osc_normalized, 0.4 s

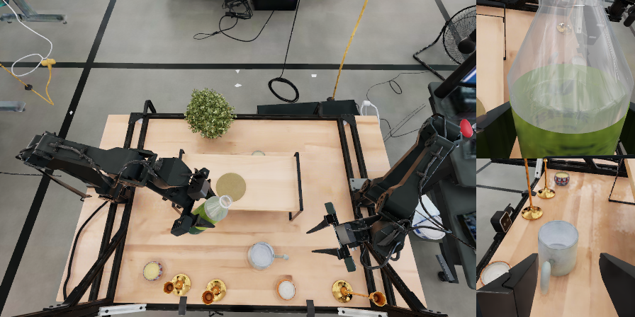R -175 -201 198, -18 88 -43, 98 22 3, 45. L -118 76 285, -32 -73 -61, -94 18 29, 62. Camera -253 8 928, 42 1 -91, 1 -100 0

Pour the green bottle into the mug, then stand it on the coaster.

[0.000, 0.000, 0.000, 0.000, 0.000, 0.000, -0.16, -0.097, -0.062, -0.092, 0.001, 0.017, -0.038, 0.47]
